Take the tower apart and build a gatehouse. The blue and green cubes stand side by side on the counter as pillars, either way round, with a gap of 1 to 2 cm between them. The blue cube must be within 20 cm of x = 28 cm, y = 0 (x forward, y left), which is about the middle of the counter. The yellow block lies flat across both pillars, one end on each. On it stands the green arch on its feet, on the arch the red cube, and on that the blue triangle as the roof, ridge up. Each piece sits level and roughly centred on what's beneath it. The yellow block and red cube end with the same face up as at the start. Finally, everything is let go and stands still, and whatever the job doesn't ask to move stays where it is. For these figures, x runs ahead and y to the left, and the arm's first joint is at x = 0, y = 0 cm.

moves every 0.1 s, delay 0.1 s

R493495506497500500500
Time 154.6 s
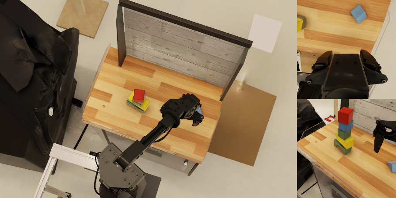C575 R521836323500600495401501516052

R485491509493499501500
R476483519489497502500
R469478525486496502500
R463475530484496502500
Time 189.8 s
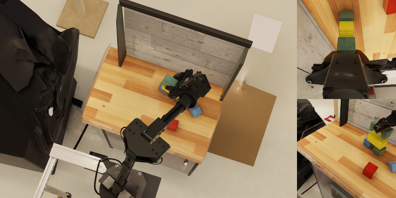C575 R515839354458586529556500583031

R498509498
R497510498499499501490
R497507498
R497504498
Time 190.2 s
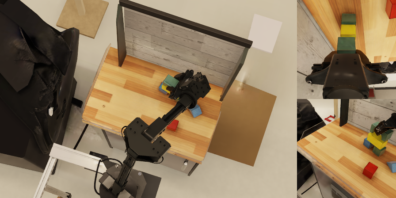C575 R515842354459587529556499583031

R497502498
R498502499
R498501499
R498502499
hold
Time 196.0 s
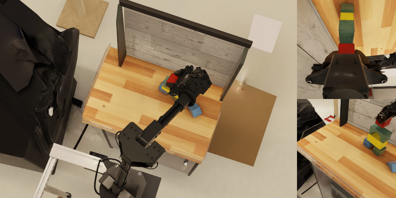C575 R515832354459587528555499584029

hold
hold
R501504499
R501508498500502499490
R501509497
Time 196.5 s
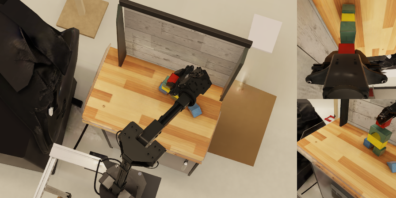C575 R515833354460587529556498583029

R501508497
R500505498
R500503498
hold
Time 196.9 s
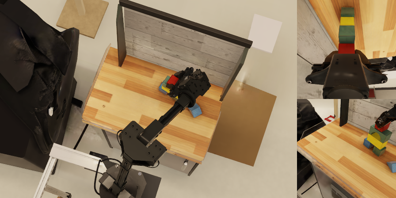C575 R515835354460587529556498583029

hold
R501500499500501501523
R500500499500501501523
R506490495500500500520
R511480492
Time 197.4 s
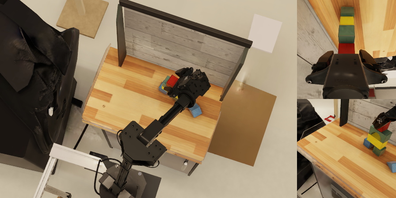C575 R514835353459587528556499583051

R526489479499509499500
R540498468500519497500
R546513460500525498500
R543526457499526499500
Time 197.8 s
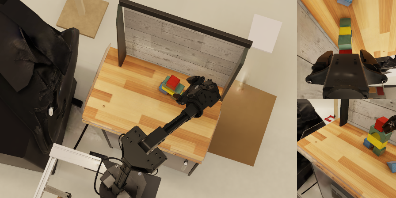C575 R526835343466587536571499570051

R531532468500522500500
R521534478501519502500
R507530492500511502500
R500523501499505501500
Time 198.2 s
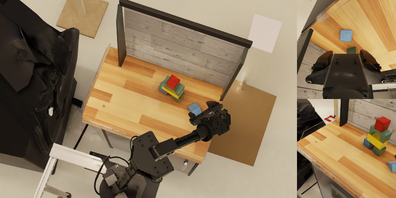C575 R536848334477587543586498550051

R498511503
R499504501
hold
hold
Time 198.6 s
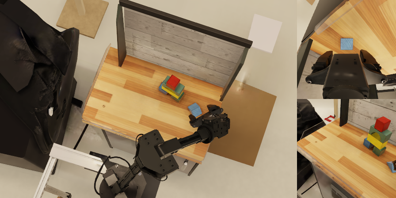C575 R536850334477587543587499549051

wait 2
R497507505500501500500
R495514508
R491519510500501501500
R490520511
R492516509
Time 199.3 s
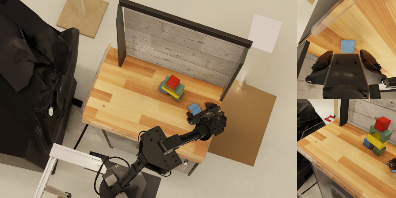C575 R534856338478587545588498547051

R494512506500501501500
R497506503
R498503500
hold
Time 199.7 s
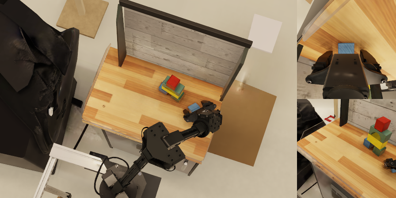C575 R533859340478586545589498546051

hold
hold
R500500500500500500460
R500500500500500500460
R500500500500500500462
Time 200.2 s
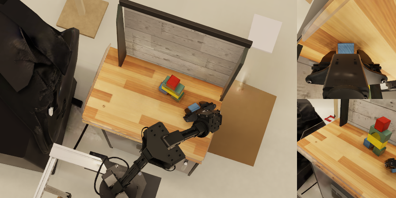C575 R533859340478586545589498546029

R500500500500500500472
R500500500500500500472
R500500500500500500472
R500488500500499500490
R500476500
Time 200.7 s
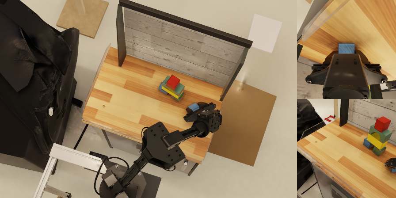C575 R533859340478586545589498546029

R498458502500492500490
R498445504500486498490
R494437511501482497490
R489435516502481497490
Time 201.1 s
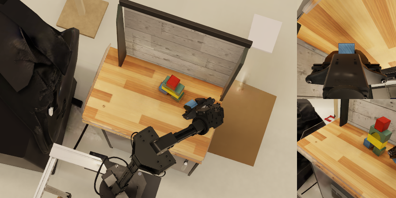C575 R529841341468586540580502560029

R478443522502481497490
R471451526501482497490
R469473526500484498490
R471491525501486497490
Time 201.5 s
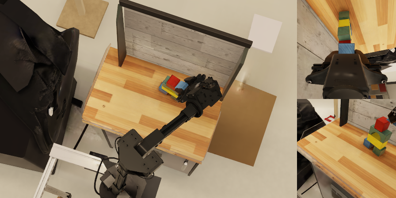C575 R516824351459586532561499579029

R483507513500492498490
R495514505499496498490
R502511500
R503505499
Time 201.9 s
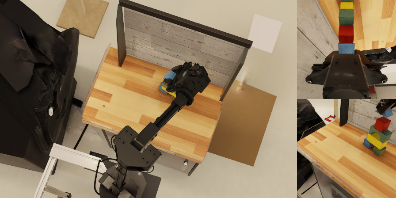C575 R513826355459586530557499582029

R503501498
R503501498
R503501498
R503501498
R502501499
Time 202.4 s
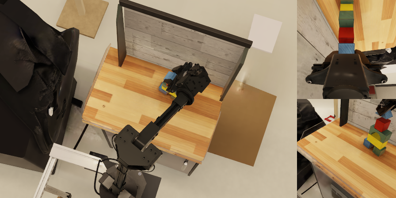C575 R513826354459586530557499582029

R502500499
hold
hold
R502501499
R503502498
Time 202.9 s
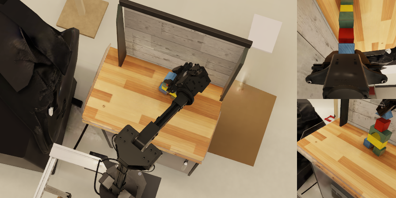C575 R513827354459587529556499583029

R504505497
R504507497
R503507498
R502506499
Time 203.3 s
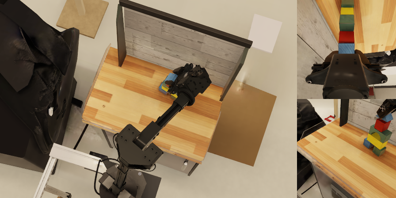C575 R514829354459587529556499583029

R501503499
R501501499
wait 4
R501500499501501501523
R501500499501501501523
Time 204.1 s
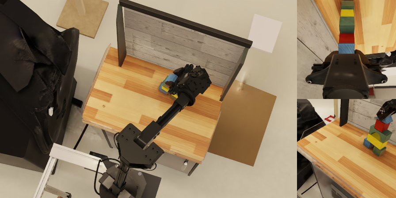C575 R514830354459587529556499583040

R506491495500501500520
R511480493
R515468492
R520461492
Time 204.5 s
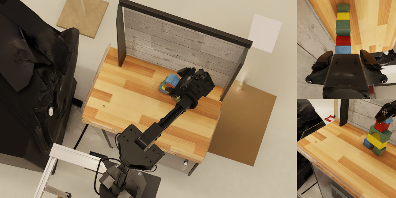C575 R517826351457586528556501583051

R517466493
R513474494
R506484498
R503491500
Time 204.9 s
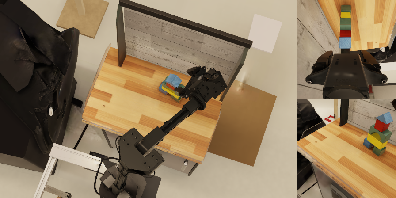C575 R522817348458586529555499583051

R501495500
R501495500
R500495501
R500495501
R501496500
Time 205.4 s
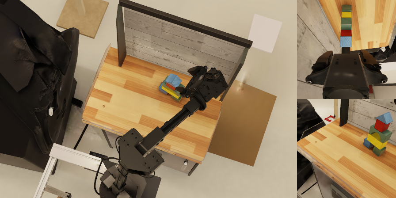C575 R522816348459586529556499583051

R500498500
hold
hold
hold
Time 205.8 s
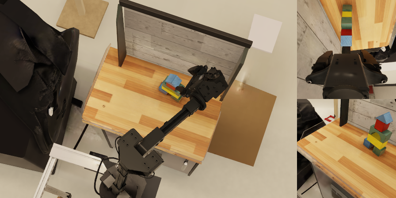C575 R522816348459586529556498583051

hold
hold
hold
hold
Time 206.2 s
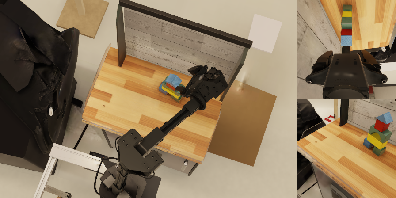C575 R522815348459586529556498583051

hold
hold
hold
hold
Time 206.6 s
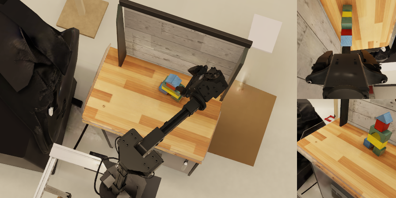C575 R522815348459586529556498583051

hold
hold
hold
hold
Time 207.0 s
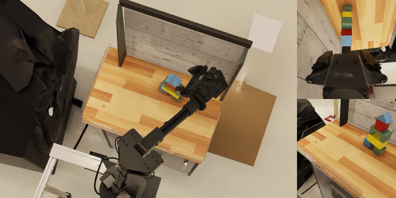C575 R522815348459586529556498583051

done
